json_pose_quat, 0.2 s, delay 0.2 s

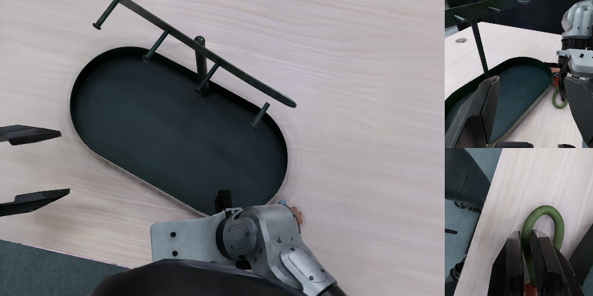R 140 62 12, -16 48 -86, 94 33 1, 7. L 180 210 168, 41 -90 -17, -91 -41 0, 55. Camera 114 16 807, 19 5 -98, 25 -97 0
{"right": {"position": [0.140, 0.062, 0.012], "rotation": [0.209, -0.558, -0.788, -0.154], "gripper": 0.007}, "left": {"position": [0.180, 0.210, 0.168], "rotation": [0.350, 0.642, -0.413, 0.543], "gripper": 0.055}}

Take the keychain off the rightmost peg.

{"right": {"position": [0.141, 0.050, 0.052], "rotation": [0.289, -0.545, -0.758, -0.214], "gripper": 0.000}}
